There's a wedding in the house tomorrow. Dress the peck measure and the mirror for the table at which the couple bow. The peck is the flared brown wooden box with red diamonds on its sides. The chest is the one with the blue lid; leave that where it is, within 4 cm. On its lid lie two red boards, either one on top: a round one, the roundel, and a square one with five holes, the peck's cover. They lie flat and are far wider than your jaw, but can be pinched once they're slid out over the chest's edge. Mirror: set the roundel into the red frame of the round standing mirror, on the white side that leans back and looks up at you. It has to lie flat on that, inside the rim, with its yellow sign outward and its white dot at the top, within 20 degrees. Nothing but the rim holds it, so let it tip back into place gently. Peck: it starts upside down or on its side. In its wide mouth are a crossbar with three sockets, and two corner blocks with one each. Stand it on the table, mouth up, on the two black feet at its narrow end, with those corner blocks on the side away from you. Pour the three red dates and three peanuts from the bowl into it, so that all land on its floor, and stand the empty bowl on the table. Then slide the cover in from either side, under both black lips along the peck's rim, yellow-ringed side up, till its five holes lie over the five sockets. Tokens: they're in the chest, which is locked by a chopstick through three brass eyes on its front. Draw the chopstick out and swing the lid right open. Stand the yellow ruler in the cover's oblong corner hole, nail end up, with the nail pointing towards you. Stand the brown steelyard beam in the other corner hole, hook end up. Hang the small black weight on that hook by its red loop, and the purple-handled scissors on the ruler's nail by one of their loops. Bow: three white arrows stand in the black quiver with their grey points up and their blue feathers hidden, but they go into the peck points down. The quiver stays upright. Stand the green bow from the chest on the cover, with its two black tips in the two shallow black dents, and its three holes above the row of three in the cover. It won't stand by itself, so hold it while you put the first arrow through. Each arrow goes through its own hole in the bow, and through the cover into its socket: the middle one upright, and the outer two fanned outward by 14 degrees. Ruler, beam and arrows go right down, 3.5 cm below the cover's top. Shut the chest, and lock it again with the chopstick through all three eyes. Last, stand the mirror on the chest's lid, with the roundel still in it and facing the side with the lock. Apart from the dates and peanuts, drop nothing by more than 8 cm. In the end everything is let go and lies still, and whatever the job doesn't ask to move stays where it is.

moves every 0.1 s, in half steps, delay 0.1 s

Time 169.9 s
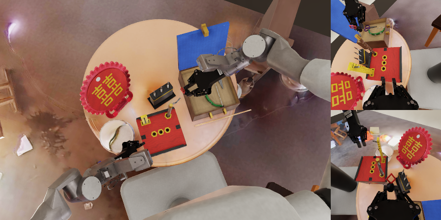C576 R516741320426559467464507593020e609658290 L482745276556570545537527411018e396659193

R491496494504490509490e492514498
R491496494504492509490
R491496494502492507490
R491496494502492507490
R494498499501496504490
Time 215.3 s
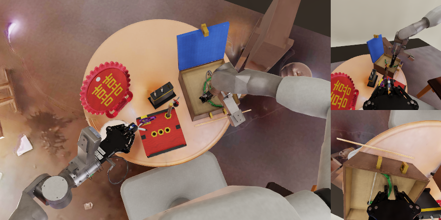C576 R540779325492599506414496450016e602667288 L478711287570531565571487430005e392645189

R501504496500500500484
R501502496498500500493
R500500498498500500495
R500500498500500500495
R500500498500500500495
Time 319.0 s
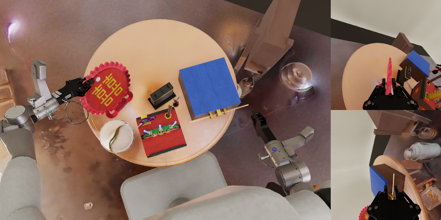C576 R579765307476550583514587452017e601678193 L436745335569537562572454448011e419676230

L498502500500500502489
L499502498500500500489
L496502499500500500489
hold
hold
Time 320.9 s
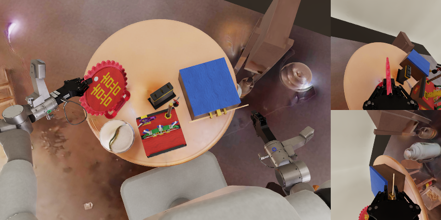C576 R579765307476550583513587452017e601678193 L435743335568540562573455449011e416675227

L544416521508506494490
L572420535508510492490
L583432538508510492490
L578440534508510494490
L572450526508508494490
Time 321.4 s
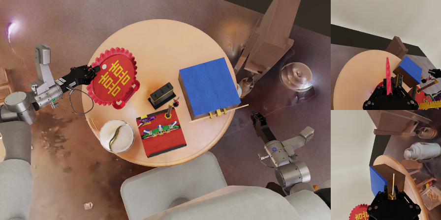C576 R579765307476550583513587452017e601678193 L448727341572535560569454444011e413674225

L549464519505506495490
L552464515505506495490
L562462518505508495490
L580454518506512493490
L554466514503508495490
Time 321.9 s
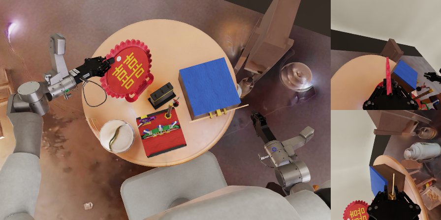C576 R579765307476550583513587452017e601678193 L461720345576532556565455439011e416674228

L553468511505506497490e518510511
L564468510505508497490e521510514
L584458511506512493490
L556468508503508495490
L554472506503508497490
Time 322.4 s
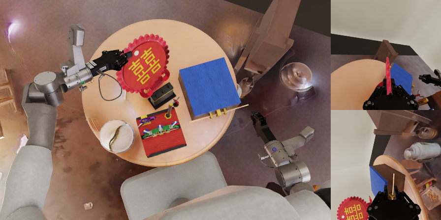C576 R579765307476550583513587452017e601678193 L474716347580531552561455434011e420676232

L567472505503510497490
L586466503505512497490
L557472504505508497490
L556476500503510497490
L566478498502512499490
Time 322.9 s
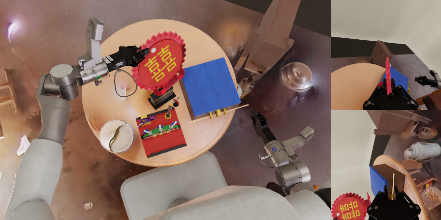C576 R579765307476550583513587452017e601678193 L487713347582530548557456430011e424676236

L585474497502514499490
L558476498502510499490
L557480496500510498490
L566484494500512500490
L585482491500516498490
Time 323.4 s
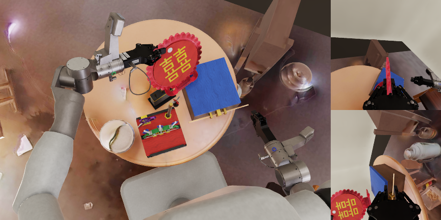C576 R579765307476550583513587452017e601678193 L502711346586532540550457425011e429676240

L557484496502510499490e527504515
L555490493500510500490e529502516
L565492490498512500490
L580490485498518500490
L556490491500512500490
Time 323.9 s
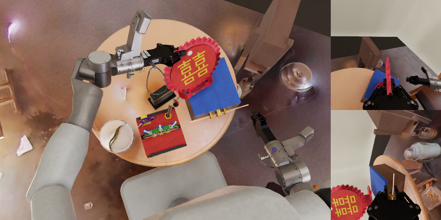C576 R579765307476550583513587452017e601678193 L518712344589534530543457421011e436675245

L543494494500510500490
L539500491498510500490
L542496490498510500490
L535494492500508500490
L528494495500508498490
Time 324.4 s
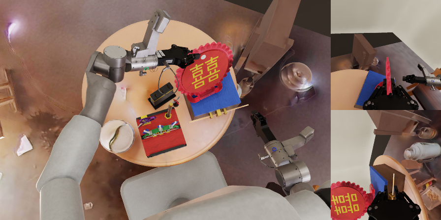C576 R579765307476550583513587452017e601678193 L526714342590537524539457419011e441673249

L526492496500506498490
L521492497500504498490
L522492495500504498490
L522492495499506498490
L524490496499506498490e507484514
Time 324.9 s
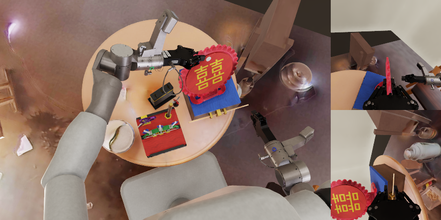C576 R579765307476550583513587452017e601678193 L529715342590538521537457418011e444672251

L517490498e501486511
L509492498
L507490498
L506486500
L506486500
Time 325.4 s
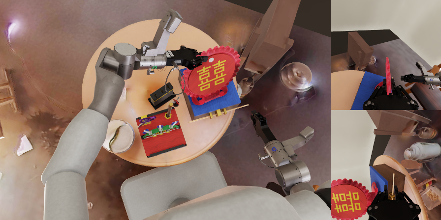C576 R579765307476550583513587452017e601678193 L531715341591538519536457417011e444671253

L504488499
L504488499
L504488499
L504488499
L504488499
L504490499
L504492499
L502496500
hold
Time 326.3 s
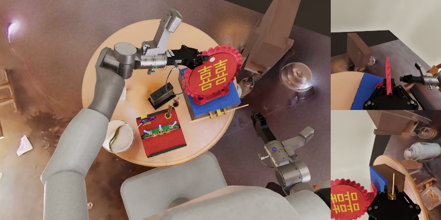C576 R579765307476550583513587452017e601678193 L532714341591537518535456417011e444670253

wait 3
L502506500
L502514500
L502518499498502500490
L503516497
L502514499
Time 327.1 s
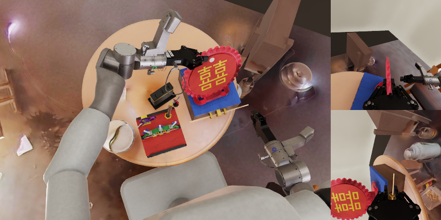C576 R579765307476550583513587452017e601678193 L532716341591536518534456417011e446670253

L500514500
L500512498
L500512498
L503512497
L503510497
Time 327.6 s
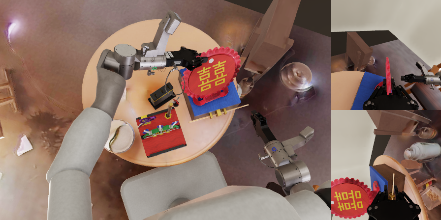C576 R579765307476550583513587452017e601678193 L531718342591536518534456417011e447670254

L503506497
L503504497
L503504497
L503504497
L503504497
L503504497
L501504496
L500504498
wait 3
L500502498498500501531
L500502498498500501531
L500500500500500500526
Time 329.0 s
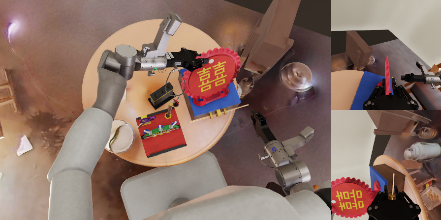C576 R579765307476550583513587452017e601678193 L532719341591537517534455417035e448670254

L500500500500500500507
hold
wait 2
L474494496
L452484492
L436480492
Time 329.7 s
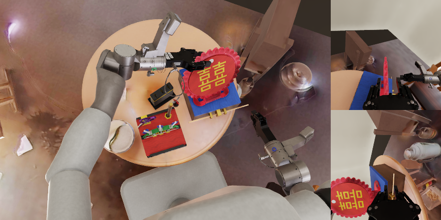C576 R579765307476550583513587452017e601678193 L528717340591537517533455417041e445670253

L442478492
L462484495
L456464493
L441438489
L452454496
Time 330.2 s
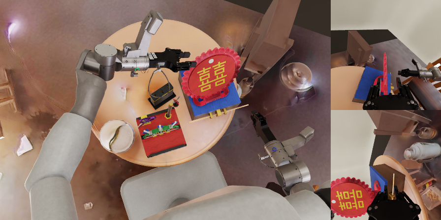C576 R579765307476550583513587452017e601678193 L516709338592537517533454418041e435670249

L481482501
hold
hold
hold
hold
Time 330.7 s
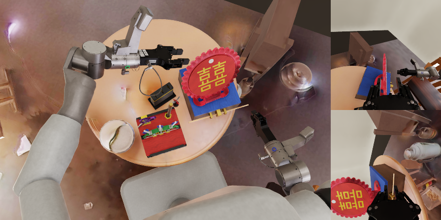C576 R579765307476550583513587452017e601678193 L514706338592536517534455417041e431669248

hold
hold
hold
hold
hold
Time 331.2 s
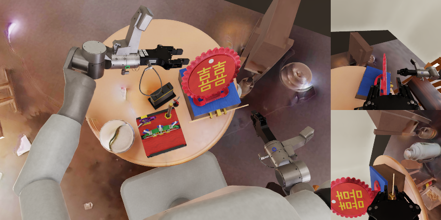C576 R579765307476550583513587452017e601678193 L514706338591537517534455417041e431669248

hold
hold
hold
hold
hold
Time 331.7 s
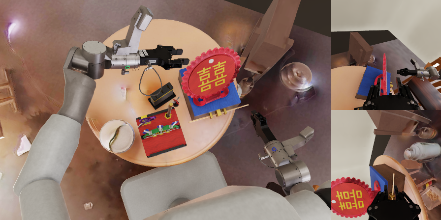C576 R579765307476550583513587452017e601678193 L514706338591537517534455417041e431669248

done
